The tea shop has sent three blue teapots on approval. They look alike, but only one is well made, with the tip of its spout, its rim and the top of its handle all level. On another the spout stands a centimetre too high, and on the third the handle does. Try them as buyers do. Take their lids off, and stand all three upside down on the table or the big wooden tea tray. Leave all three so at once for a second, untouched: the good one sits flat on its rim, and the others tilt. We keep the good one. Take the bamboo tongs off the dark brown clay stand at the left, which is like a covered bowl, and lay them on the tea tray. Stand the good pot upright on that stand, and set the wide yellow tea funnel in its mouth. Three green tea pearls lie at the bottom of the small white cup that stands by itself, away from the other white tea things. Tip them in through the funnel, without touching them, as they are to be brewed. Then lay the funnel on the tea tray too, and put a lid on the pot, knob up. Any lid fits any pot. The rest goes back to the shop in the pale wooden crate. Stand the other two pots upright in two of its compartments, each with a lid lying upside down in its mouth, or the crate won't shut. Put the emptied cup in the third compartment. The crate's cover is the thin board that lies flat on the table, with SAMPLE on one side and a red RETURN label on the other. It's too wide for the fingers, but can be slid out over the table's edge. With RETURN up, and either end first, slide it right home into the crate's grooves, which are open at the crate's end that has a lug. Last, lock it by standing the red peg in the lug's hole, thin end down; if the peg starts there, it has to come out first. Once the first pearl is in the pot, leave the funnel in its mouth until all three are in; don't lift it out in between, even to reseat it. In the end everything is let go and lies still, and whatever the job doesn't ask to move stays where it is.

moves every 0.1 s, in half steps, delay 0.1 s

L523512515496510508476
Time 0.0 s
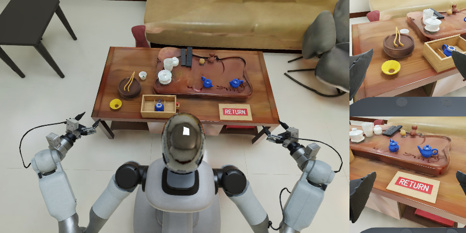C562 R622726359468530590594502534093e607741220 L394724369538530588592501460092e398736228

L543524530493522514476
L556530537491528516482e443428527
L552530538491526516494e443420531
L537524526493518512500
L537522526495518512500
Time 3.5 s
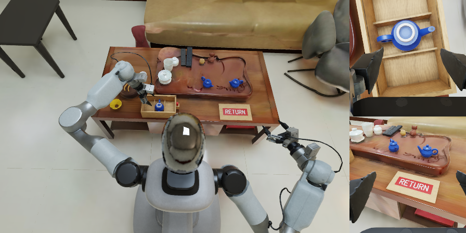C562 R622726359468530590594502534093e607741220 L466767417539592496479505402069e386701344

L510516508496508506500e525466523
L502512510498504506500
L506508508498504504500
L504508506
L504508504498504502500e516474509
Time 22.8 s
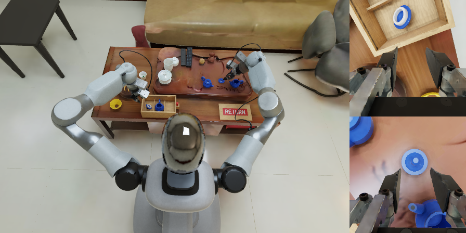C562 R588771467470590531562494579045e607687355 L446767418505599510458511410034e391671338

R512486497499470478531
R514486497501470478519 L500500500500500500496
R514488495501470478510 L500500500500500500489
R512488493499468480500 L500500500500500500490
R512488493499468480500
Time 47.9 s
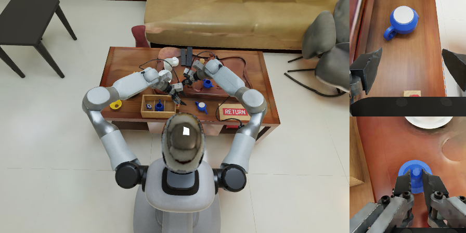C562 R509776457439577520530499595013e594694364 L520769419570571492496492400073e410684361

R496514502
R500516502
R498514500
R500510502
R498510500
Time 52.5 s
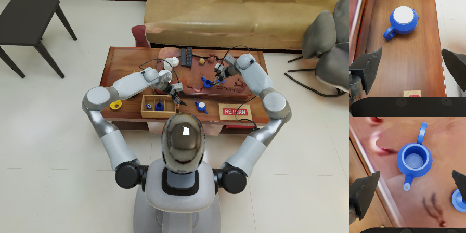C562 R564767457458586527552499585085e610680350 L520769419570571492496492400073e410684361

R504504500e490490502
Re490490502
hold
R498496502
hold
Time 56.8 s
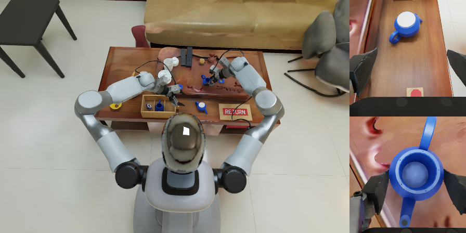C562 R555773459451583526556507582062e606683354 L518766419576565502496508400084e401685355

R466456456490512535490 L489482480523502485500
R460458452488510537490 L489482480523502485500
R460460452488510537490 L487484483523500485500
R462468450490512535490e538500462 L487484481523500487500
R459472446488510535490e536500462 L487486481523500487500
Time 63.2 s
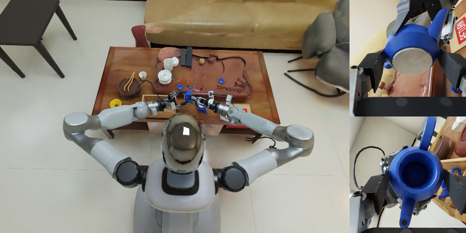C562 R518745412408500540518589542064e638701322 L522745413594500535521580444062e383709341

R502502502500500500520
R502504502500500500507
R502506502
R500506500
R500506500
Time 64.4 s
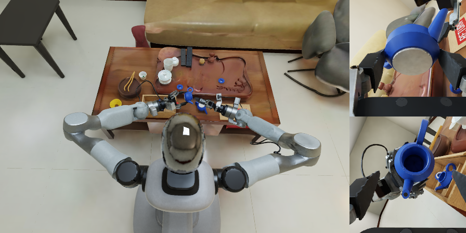C562 R530745407408499540518589542085e642702310 L522745412594500535521580443062e383708341

R557486469 L504482504509506526490
R551486476 L506472504509506522490
R524494489 L508494506511506524490
R504500496 L512514505513510531490
R500502496 L508522510514510535490
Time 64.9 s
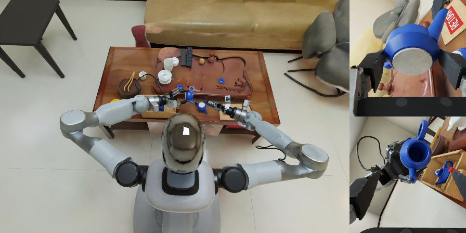C562 R540742403408499540518589542085e645704299 L524744413594518530500586449062e384701341

R500504498 L503526512514508537490
R500504498 L502530508514508537490
R500504498 L502528506514510535490
R500504498 L500530506514510535490
R500504498 L500530508514508535490
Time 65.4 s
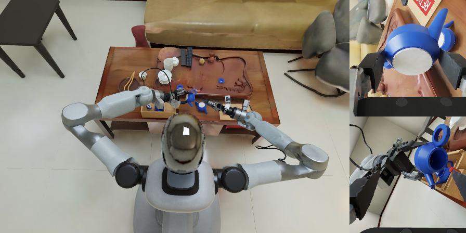C562 R540742402408499540517589542085e645704299 L525752414586545526467586461062e389692346

R500504498 L500530506514508537490
L500530506514508537490
L500528506514510535490e537472524
L498530506512510535490e541472524
L500526506514508535490
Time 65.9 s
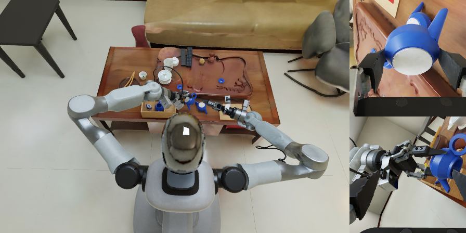C562 R540743402408499540518589542085e645704299 L526760414569568526437573475062e399683352

L500524506514508535490
L498530504512510537490
L498530506514510537490
L498528508514508535490
L498528506514508535490
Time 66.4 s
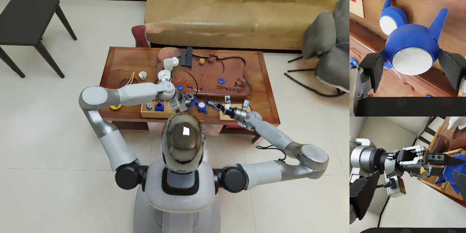C562 R540743402408499540518589542085e645704299 L526768414546584530414551489062e414673358

L496528506514510537490
L498528506514510537490
L498528508514508535490
L498528506514508535490e575498521
L496532506511506528490e553516522
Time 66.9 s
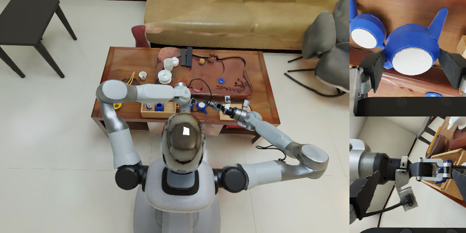C562 R540743402408499540518589542085e645704299 L525776415519591538402520501062e433667363

L504534502507504516490
L500530504502502510490
L498518504502502506490
L496516506e493532514
L500516502e487540517
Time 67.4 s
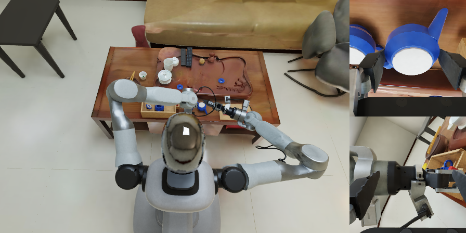C562 R540743402408499540518589542085e645704299 L525783415509590542400508505062e441670366

L502518498
L504510502
L502508502
L500508502e490530510
L500510502e489536513
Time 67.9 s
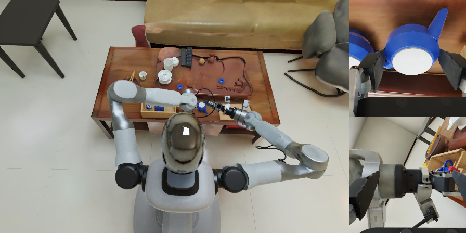C562 R540743402408499540518589542085e645704299 L525786415509590542400508505062e439675369

L502512500
L504504502
L500500504500498500514
L500498504500498500513e496512504
L502500502500500500510e496512504
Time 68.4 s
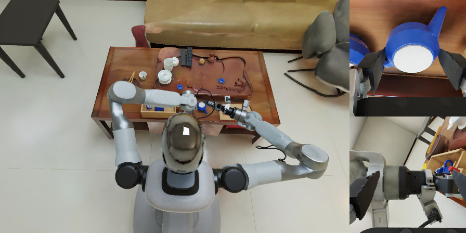C562 R540743402408499540518589542085e645704299 L525788415509590542400508505066e438679370

hold
hold
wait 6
L498472492
L495442482
L475420479500500500462
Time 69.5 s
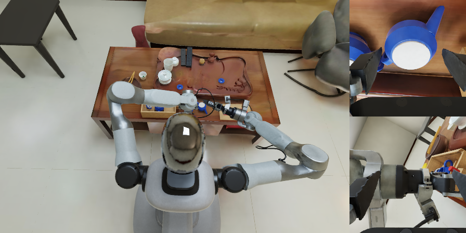C562 R540743402408499540518589542085e645704299 L525785414509591541400507505073e436679369

L451420480498500502462
L436442493498500504471e435480471
L436464501498500504489e439494475
L432478503
L456484502
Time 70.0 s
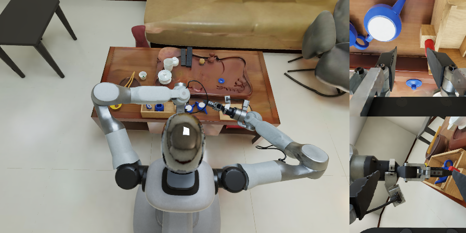C562 R540743402408499540518589542085e645704299 L511770413507591540400505504036e423673363

L452492504498500502500
L438494507496502504500
L427490515496498504500
L452494508
L452500510498500502500
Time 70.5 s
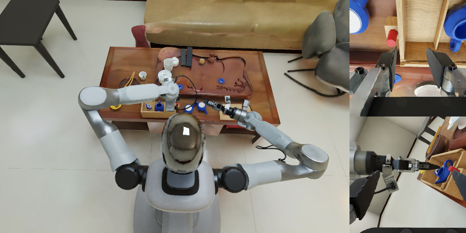C562 R540743402408499540518589542085e645704299 L497767415505592538400504504036e411672357

L439504515498500504500
L431504517
L453502512498498502500
L465510512
L469516511498500502500
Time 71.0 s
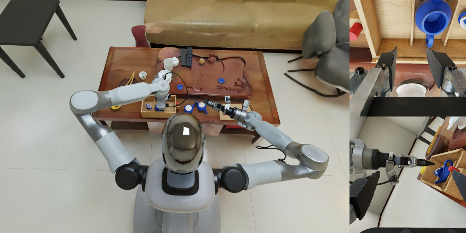C562 R540743402408499540518589542085e645704299 L484767418503593537400502504036e404674352

L469518511
L476514509
L480512507498498502500
L484512505
L488508505
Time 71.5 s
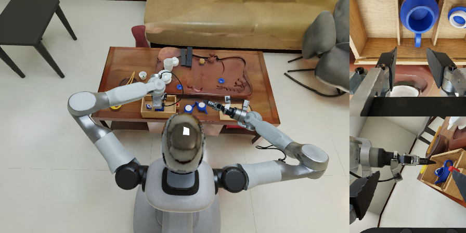C562 R540743402408499540518589542085e645704299 L478770421501593536400500503036e401676351

L490508502
L488508503
L488508503
L490508502
L492506502
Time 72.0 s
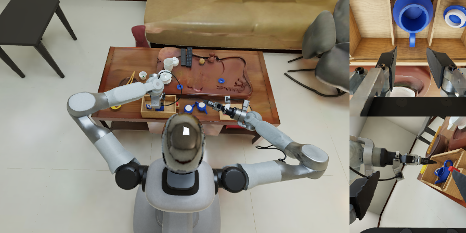C562 R540743402408499540518589542085e645704299 L476771422501593536400500503036e400677351

L494504500
hold
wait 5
L500526508
L499548514498500500500
L496542508
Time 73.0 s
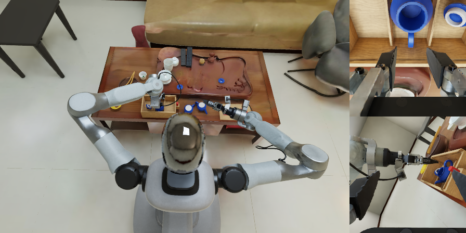C562 R540743402408499540518589542085e645704299 L475775423501594535400500503036e400678351

L498532510
L503530514
L500534510
L500526510
L500516506
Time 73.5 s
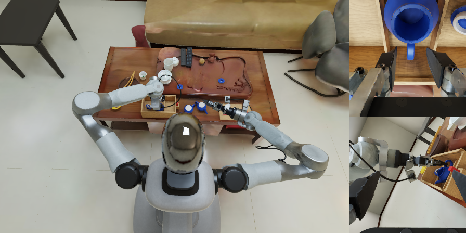C562 R540743402408499540518589542085e645704299 L475784426501594534400500503036e402682355

L500514504
L500514506
L500514504
L500512504
L502510504
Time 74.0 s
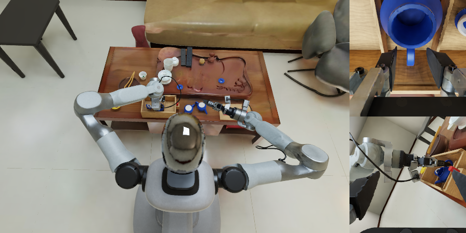C562 R540743402408499540518589542085e645704299 L475787427501594534400500503036e403683356

L502512504
L502510506
L500508504
L500504502500500500464
L500502500500500500464
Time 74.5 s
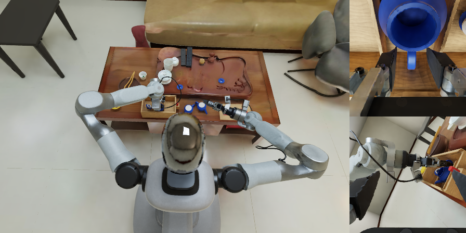C562 R540743402408499540518589542085e645704299 L475789428501594534400500503031e404684357

L500502500500500500474
L500502500500500500491
L500500500500500500491
L500500500500500500491
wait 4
R498502500 L500492500
R496502502 L500484500
R496502502 L502466502
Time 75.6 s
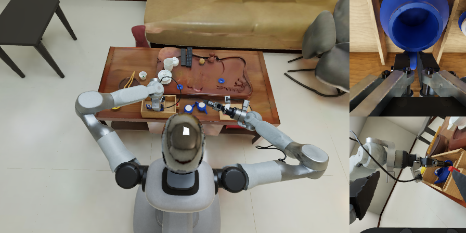C562 R540743402408499540518589542085e645704299 L475789428501594534400500503009e403684356

R494504502498502502500 L504452502
R496504502 L504434502
R494504498 L504426502
R496504500 L506426504
R494504500500502502500 L510434504501498488491
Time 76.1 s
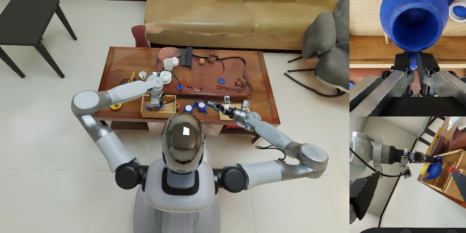C562 R539743402409499541517589542085e645704299 L475775427501594534400500503009e402679353

R494504500 L514440501501496476491
R492506498498502502500 L522452501500496468491
R494504502 L532462499500496464491
R494504500498502502500 L534472494498496464491
R494504502 L536476494498496464491
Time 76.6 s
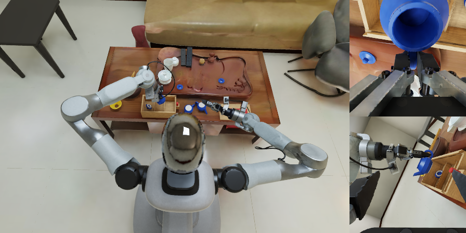C562 R538743403410497543517590541085e645704300 L480763428523591534403524500009e394680346

R492506500498502504500 L540476494498496462491
R492506500 L540478494498494462491
R492506498 L538480494498494464491
R494502500498502502500 L540482494498496464491
R494502502 L542482494498496462491
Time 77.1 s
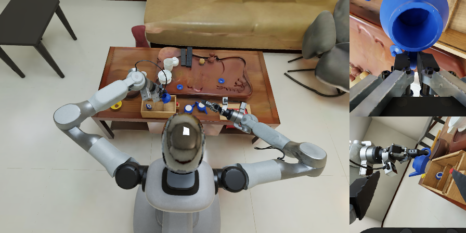C562 R537744403410496544516590540085e645704301 L489758427550579534417555495009e385688340

R492504500498502504500 L540482494498494462491
R492506502 L540484494498494464491
R492506498498502502500 L542484494498496464491
R494504500 L542486492498496462491
R494504500498502502500 L540486494498494462491
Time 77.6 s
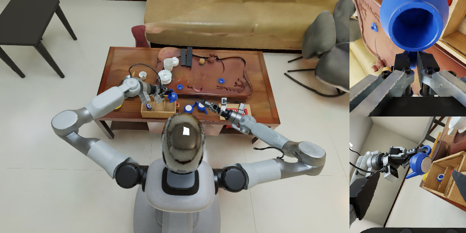C562 R535745404411495546515591539085e644704302 L499753426572559536440580491009e381696336

R494504502498502504500 L540488492498494464491
R492504500 L542486492498496464491
R492504500498502502500 L542488492498496464491
R494502502 L540488494498496462491
R492504500498502502500 L542488492498496462491
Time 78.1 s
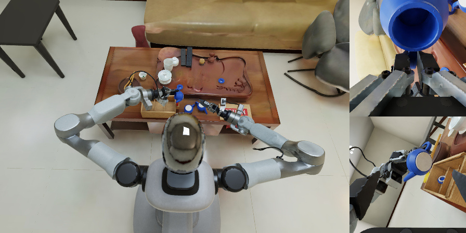C562 R534745404412493548514591538085e644705303 L508750425586532539471595487009e379704336

R492504502 L542490494498494464491
R494504500 L526494495499498480491
R496502502498502502500 L524494495499498482491
R496502502 L526486499501496476491
R494504500 L526496495499498478491
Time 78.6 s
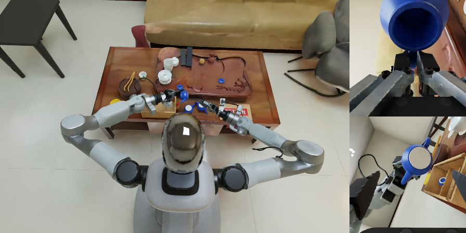C562 R533745405413492549513592537085e644705304 L515748424590510542496599486009e381710339

R496504500 L514496499499500488491
R496502500500500502500 L510492504500498490491
L512488501499498488491
R498502502 L516494499499498488491
R498502502 L512494501502498490491e513496517
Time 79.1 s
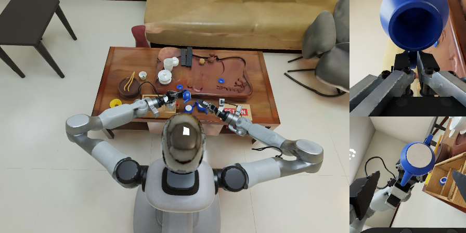C562 R532745405413491549512592537085e644705305 L519747423590499543508599485009e383714342

R498502502498502502500 L510494502500498490491e513490517
L510496502500498492491
R498502500 L510496500500498492491
L506498500
L504498502
